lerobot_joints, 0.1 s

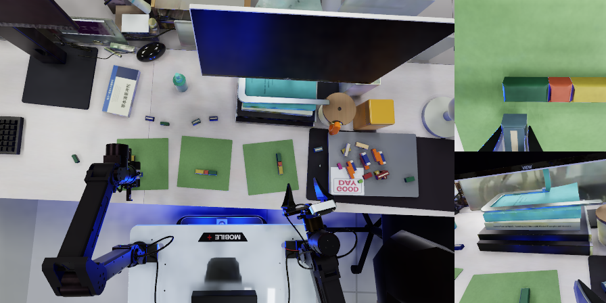R joints 12 2 1 -2 1 9, 242 -256 154, 98 20 -8, 18 -97 -16, 88. L joints 1 91 59 -54 0 -90, 280 302 34, 0 -2 -100, 100 1 0, 14. Camera 273 4 958, 9 -3 -100, -1 -100 3
{"right_j1.pos": 11.5, "right_j2.pos": 1.9, "right_j3.pos": 1.5, "right_j4.pos": -1.7, "right_j5.pos": 0.8, "right_j6.pos": 9.0, "right_grip.pos": 100, "left_j1.pos": 0.5, "left_j2.pos": 91.1, "left_j3.pos": 59.1, "left_j4.pos": -54.1, "left_j5.pos": 0.5, "left_j6.pos": -90.4, "left_grip.pos": 17}

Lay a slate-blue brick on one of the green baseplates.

{"right_j1.pos": 11.5, "right_j2.pos": 1.9, "right_j3.pos": 1.5, "right_j4.pos": -1.7, "right_j5.pos": 0.8, "right_j6.pos": 9.0, "right_grip.pos": 100, "left_j1.pos": -0.2, "left_j2.pos": 92.7, "left_j3.pos": 56.8, "left_j4.pos": -50.0, "left_j5.pos": -0.1, "left_j6.pos": -90.6, "left_grip.pos": 0}
